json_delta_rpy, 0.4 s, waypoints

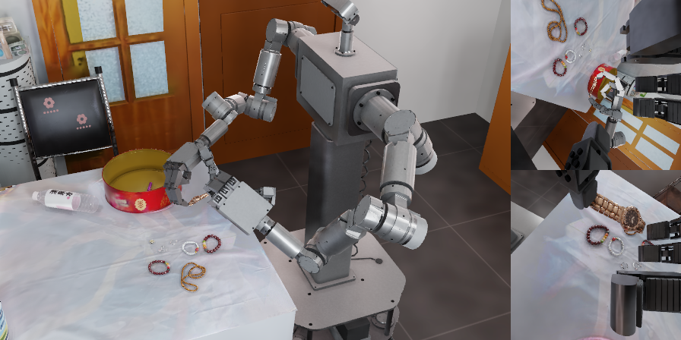R 485 17 155, -25 46 -85, -96 -3 27, 74, tips -58 -51 145, -85 -144 146, -52 -147 140, -5 -90 64. L 438 249 299, -23 -80 -55, 88 -42 24, 48, tips -57 82 129, -64 134 124, -43 163 129, -11 105 32. Base. Camera 818 1500 1271, -28 -78 -56, -94 33 0

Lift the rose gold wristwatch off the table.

{"right": {"position": {"x": -15.6, "y": -0.2, "z": 42.8}, "rotation": {"roll": 17.5, "pitch": 16.0, "yaw": -5.1}, "grip": 0.59, "thumb": {"thumb_x": -0.2, "thumb_y": -0.2, "thumb_z": -0.1}, "middle": {"middle_x": -0.3, "middle_y": -0.6, "middle_z": 0.2}, "ring": {"ring_x": 0.0, "ring_y": 0.1, "ring_z": -0.3}}, "left": {"grip": 0.40, "thumb": {"thumb_x": 0.0, "thumb_y": 0.1, "thumb_z": -0.1}, "index": {"index_x": 0.3, "index_y": -0.6, "index_z": -0.3}, "middle": {"middle_x": 0.3, "middle_y": -0.6, "middle_z": -0.1}, "ring": {"ring_x": 0.1, "ring_y": 0.0, "ring_z": 0.5}}, "base": {"forward": -0.2, "left": -0.2, "turn_left": 0.0}}
